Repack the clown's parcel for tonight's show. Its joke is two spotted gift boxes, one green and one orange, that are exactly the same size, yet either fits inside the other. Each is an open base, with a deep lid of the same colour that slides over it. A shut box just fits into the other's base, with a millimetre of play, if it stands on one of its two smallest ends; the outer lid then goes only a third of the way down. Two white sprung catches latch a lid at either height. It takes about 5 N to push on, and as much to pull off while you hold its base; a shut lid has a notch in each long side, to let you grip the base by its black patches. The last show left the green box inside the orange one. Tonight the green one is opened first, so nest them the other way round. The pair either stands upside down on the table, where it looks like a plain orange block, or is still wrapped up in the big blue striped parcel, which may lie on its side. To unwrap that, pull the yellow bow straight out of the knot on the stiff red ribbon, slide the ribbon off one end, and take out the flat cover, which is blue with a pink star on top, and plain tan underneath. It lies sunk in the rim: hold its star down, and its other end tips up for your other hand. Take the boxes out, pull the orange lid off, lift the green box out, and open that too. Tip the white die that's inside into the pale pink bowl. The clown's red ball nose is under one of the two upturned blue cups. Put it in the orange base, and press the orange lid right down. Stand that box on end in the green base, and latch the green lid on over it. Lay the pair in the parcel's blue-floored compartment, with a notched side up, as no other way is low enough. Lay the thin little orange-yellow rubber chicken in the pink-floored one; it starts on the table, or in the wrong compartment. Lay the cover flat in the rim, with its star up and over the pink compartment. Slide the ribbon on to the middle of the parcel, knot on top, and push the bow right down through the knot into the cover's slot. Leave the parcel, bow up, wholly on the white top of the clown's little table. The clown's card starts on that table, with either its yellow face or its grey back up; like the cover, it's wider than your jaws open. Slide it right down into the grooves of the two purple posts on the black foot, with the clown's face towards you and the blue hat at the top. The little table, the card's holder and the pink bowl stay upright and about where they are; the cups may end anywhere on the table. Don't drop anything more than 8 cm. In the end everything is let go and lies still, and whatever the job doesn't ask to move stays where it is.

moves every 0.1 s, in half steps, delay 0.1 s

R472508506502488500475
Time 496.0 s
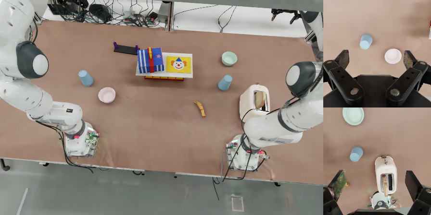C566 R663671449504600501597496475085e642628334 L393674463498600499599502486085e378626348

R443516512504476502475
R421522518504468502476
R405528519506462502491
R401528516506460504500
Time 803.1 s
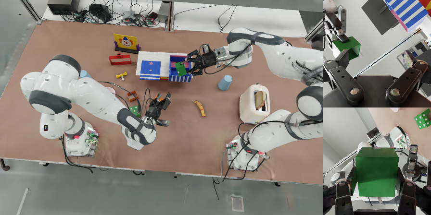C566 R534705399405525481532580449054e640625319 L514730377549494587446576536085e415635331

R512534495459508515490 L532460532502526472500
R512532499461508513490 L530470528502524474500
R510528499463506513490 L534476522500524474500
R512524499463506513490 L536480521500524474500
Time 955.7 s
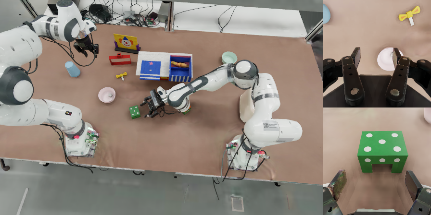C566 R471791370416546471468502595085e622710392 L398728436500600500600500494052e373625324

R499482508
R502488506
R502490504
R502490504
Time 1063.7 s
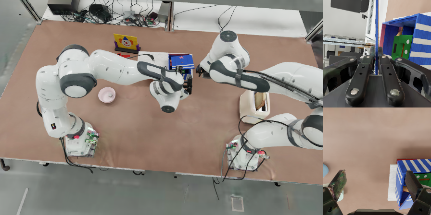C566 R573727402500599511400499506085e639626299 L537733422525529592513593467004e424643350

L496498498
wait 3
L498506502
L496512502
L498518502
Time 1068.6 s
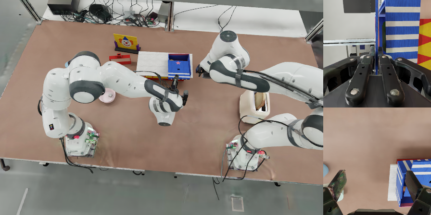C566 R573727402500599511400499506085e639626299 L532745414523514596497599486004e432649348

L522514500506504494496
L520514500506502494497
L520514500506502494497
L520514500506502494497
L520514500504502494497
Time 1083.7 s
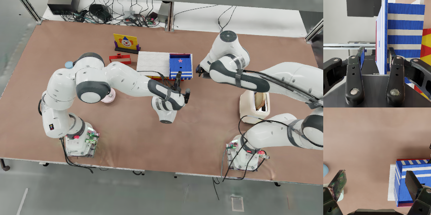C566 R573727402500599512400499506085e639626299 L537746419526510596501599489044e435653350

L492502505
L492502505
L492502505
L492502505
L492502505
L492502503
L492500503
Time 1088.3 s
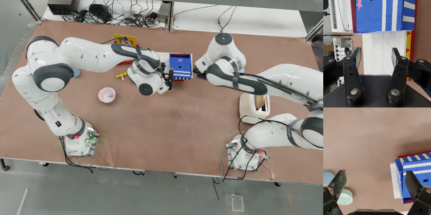C566 R568727399502599514403498525085e637626299 L509742424526562574495577436050e403631350

R470502524508534493500 L428484526466500497500
R468504525508534493500 L430486525468500496500
R454516524509528491500 L422484536468500496500
R442528524513522491500 L417482540470498496500
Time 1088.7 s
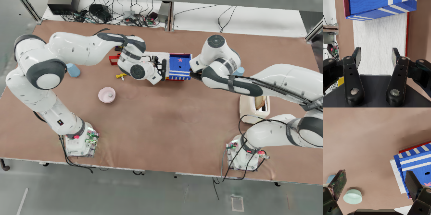C566 R564727400506598517409498541085e634626301 L499742430525575561495564423050e397629350

R432536523515518489500 L413482543469498494500
R446530522512512493500 L436480527479498494500
R452530522514500493500 L436482527483498493500
R458530527517492491500 L434484527481498493500
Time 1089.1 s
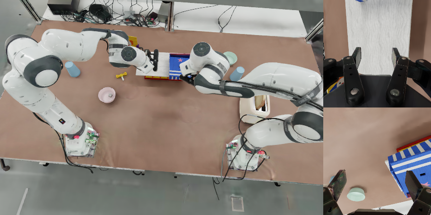C566 R555732400511597523412499548085e630626307 L488743437524584549496551414050e393628350

R458532527521486488500 L426486536479498494500
R465526519515488491500 L440482531487498493500
R469526516516486493500 L435484537489496493500
R473524520517484493500 L435486537489496491500
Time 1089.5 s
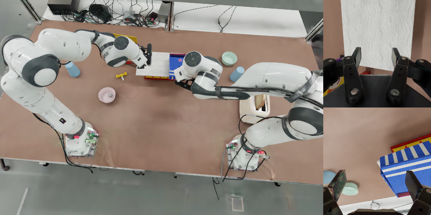C566 R550736401514593533409499542085e627626311 L479745442524589539496541409050e391628350

R474526522521480492500 L425490544485496491500
R481522515516486495500 L438488535491496493500
R485526511516484495500 L435490537492494495500
R485526513518482495500 L435494537489494493500
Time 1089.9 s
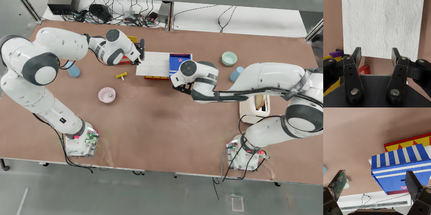C566 R546739403514590542406498534085e625626314 L469747448526591533499535406050e389628351

R485528513522480494500 L425498544487494493500
R489526511516484497500 L441494539492496495500
R489526509516484497500 L441496545492494495500
R489524513518482497500 L443502548489494491500
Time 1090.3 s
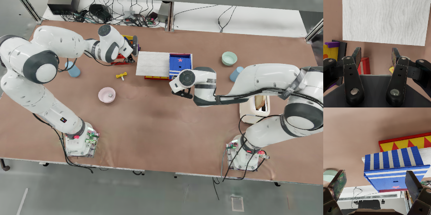C566 R543742403511585551403498525085e624626316 L459749452527592528501529404050e388628352

R485528513522480496500 L438508557485494489500
R491524509516484497500 L452504552489496493500
R489526509516484497500 L452512560489496493500
R487524511518482497500 L453520562487494491500
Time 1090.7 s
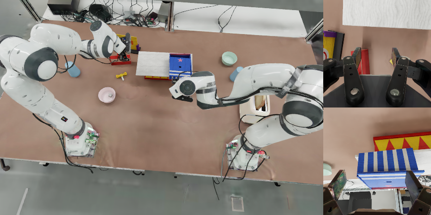C566 R541745404508579560401498515085e623627318 L449751456530593522504522403050e387628353

R483528513520478496500 L445528568485494489500
R489526511514484497500 L457522561489496493500
R491524519510488497500 L455526566489496491500
R492518531508490497500 L453528566489494489500
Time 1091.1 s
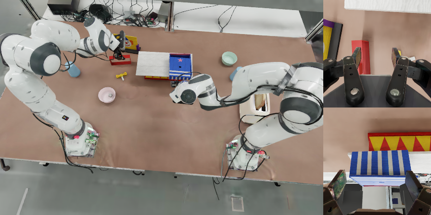C566 R539748404503574568400499506085e622627321 L441755461533593516506515401050e387630359

R493514537508492499500 L449532568487494489500
R493510535506494500500 L455526562489494491500
R492506529 L460524559491496493500
R492502523 L468520555493496492500
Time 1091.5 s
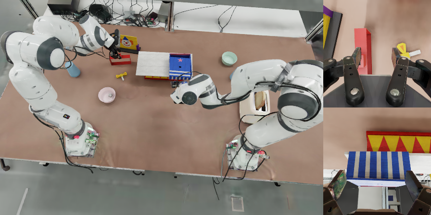C566 R540750407501572570400501501085e621628324 L433760466536593510508508401050e388632365

R491498519 L472516550493496492500
R493498517 L474512548493496492500
R493498517 L477510546495496492500
R493498517 L481508542498496494500
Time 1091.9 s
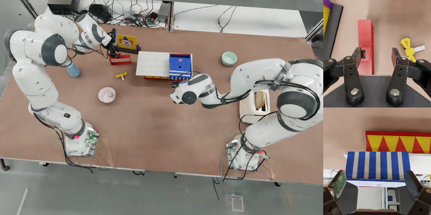C566 R539751407501572570400501501085e621628325 L429763469538592506509503400050e387635370

R493498517 L483506539498496494500
R493498517 L485506535
R493498517 L483504535
R495500514 L483504535498498496500
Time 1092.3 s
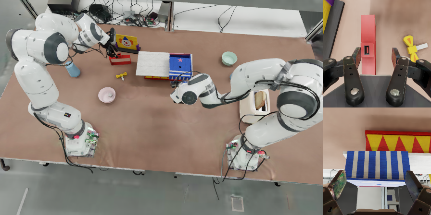C566 R539750408501571570400501501085e621628326 L426765471540592504509501400050e387636373

R497502510 L486502533
R498502506 L490500531
L492498531
L494498527
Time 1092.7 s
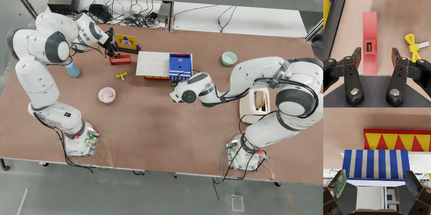C566 R538751409500571570400500501085e620628327 L425766472541591503509499400050e387637374

R502496500 L494496525
R502496498 L494496525
R502496498 L494496525
R502496498 L494496525
R502496498 L494496525
R502496498 L494496525
R502496498 L496496522
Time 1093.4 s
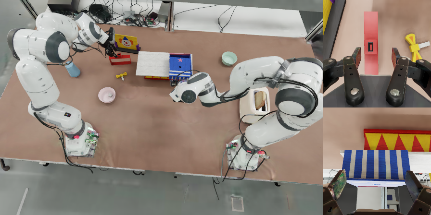C566 R538751410501571570400500501085e620629328 L425766473541591503509499400050e387637375

R502496498 L499500516
R502496500 L501502508
R502496500 L504502502
R502496500
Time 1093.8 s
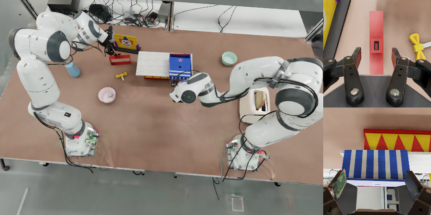C566 R538751409501571570400500501085e620629328 L424766476541591504510499401050e387638376

R502496500
R502496500
R502496500
R502496500
R502496500
R502496500
R502496500
R502496500
R502498500
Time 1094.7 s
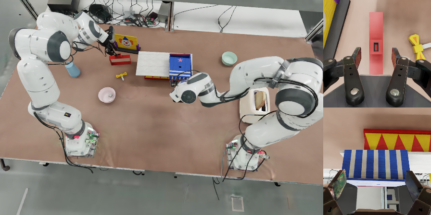C566 R538751409501571570400500501085e620628328 L425766476541591504510499400050e387638376

hold
hold
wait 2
R503500510500500500475
R502498520500500500475
